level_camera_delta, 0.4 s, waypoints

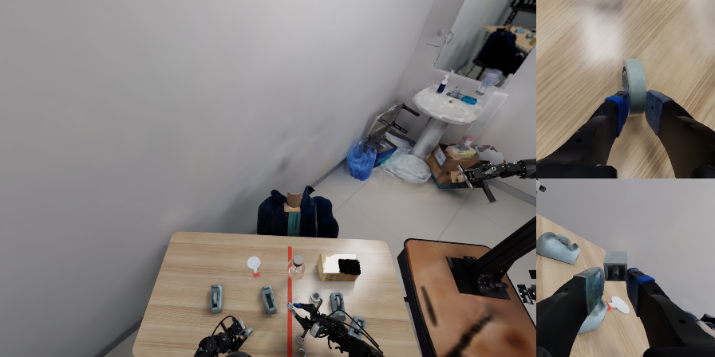R 94 1107 330, -88 -24 41, 46 -60 65, 17. L -102 1237 263, 61 70 37, 58 -8 -81, 13. Camera 1278, 0 73 69, 100 1 0

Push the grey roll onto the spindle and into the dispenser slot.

R500500500500501499486 L497499505499500499517
